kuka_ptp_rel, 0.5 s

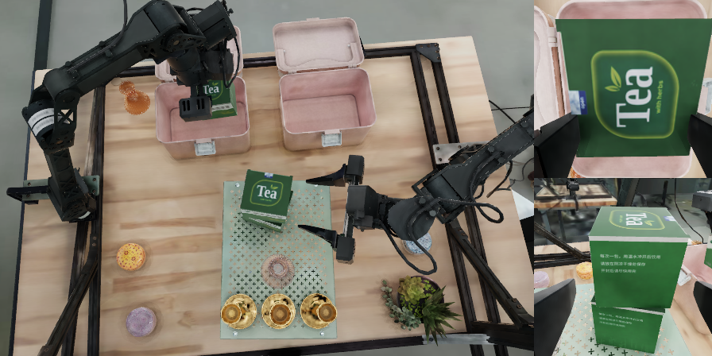R joints 31 78 51 8 44 13, -95 -64 277, 25 94 -22, 97 -26 1, 80. L joints 29 111 113 -86 -1 29, 186 130 213, 6 -9 -99, -100 -2 -5, 66. Camera -258 20 1020, 28 -1 -96, -9 -100 -1

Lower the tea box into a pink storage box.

R: PTP_REL {A1 -5.45, A2 5.09, A3 1.37, A4 5.90, A5 -6.27, A6 -1.92}
R: GRIP(80.6)
L: PTP_REL {A1 -0.46, A2 4.35, A3 -1.67, A4 2.37, A5 -0.28, A6 -0.47}
L: GRIP(55.8)
